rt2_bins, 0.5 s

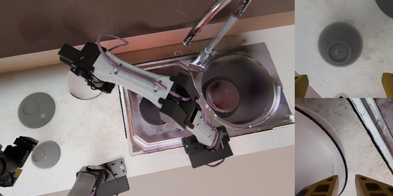R 326 115 119, 7 12 -99, -63 -76 -14, 19. L 143 433 137, 10 12 -99, 77 -64 0, 86. Camera 98 3 699, 22 -7 -97, -29 -96 0

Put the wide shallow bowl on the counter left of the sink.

0 103 86 130 137 115 122 202 128 128 128 128 128 128 24
